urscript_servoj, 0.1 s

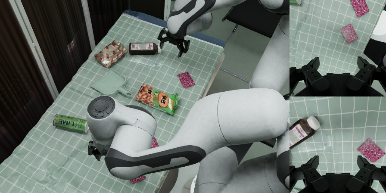R joints -1 -1 -10 -152 22 155 13, 436 -323 118, 12 14 -98, -99 -2 -12, 85. L joints 20 -34 -15 -162 -11 128 37, 334 286 224, 0 0 -100, -92 -39 0, 85. Camera 40 574 1183, 29 -48 -83, -86 -51 0
servoj([-0.0181, -0.0122, -0.1756, -2.6505, 0.3765, 2.6994, 0.2254]) # right
rq_move(0) # right
servoj([0.3575, -0.5962, -0.2646, -2.8223, -0.1929, 2.2337, 0.6375]) # left
rq_move(0) # left

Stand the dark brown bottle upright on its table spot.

servoj([-0.0217, 0.1281, -0.1834, -2.4873, 0.5070, 2.6638, 0.4991]) # right
